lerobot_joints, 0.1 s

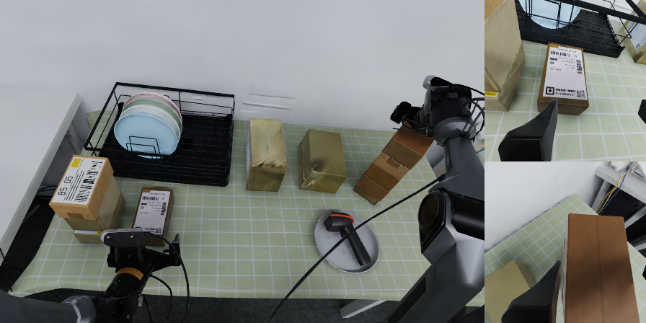R joints -23 112 -104 -21 53 31, 450 -562 282, 42 -47 -77, -73 -68 2, 99. L joints -54 98 -21 -52 -45 0, 277 106 105, 79 -21 -57, -13 -97 18, 99. Camera 0 4 765, 60 -16 -79, -12 -99 11
{"right_j1.pos": -22.9, "right_j2.pos": 112.1, "right_j3.pos": -104.5, "right_j4.pos": -20.9, "right_j5.pos": 53.0, "right_j6.pos": 31.3, "right_grip.pos": 99, "left_j1.pos": -53.8, "left_j2.pos": 97.8, "left_j3.pos": -21.0, "left_j4.pos": -52.0, "left_j5.pos": -45.1, "left_j6.pos": -0.2, "left_grip.pos": 99}

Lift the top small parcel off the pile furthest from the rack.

{"right_j1.pos": -23.5, "right_j2.pos": 114.1, "right_j3.pos": -106.4, "right_j4.pos": -19.4, "right_j5.pos": 53.6, "right_j6.pos": 30.0, "right_grip.pos": 100, "left_j1.pos": -51.7, "left_j2.pos": 92.9, "left_j3.pos": -26.6, "left_j4.pos": -52.0, "left_j5.pos": -33.4, "left_j6.pos": -2.8, "left_grip.pos": 100}
